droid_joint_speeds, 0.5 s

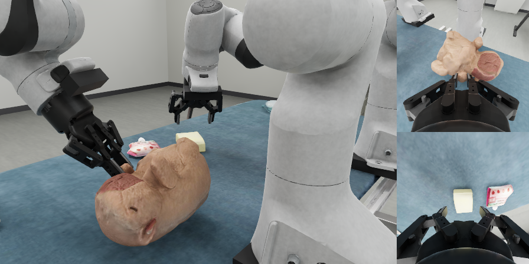R joints 52 15 -16 -139 -46 153 -108, 433 17 96, 34 -24 -91, 62 78 3, 85. L joints 2 13 22 -137 -7 106 136, 289 367 113, -59 -31 -74, -47 88 1, 22. Camera -160 654 346, 64 -71 -31, -74 -67 0

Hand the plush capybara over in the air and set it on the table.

[0.01, 0.10, -0.04, 0.04, -0.16, 0.04, 0.05, 0.00, 0.01, 0.09, -0.02, 0.01, -0.02, 0.07, 0.02, 1.00]
